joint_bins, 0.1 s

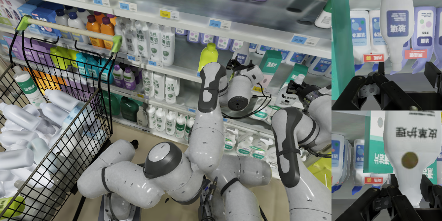R joints -7 -77 -43 -163 -19 153 -27, 317 -519 501, 90 -12 -41, 13 99 -1, 38. L joints 54 -56 -88 -114 13 182 -68, 495 -339 473, 94 -30 -19, 31 95 4, 66. Camera -311 16 1141, 60 1 -80, 2 -100 0

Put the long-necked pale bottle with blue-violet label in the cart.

128 128 128 128 128 128 128 1 134 128 124 133 128 128 128 189
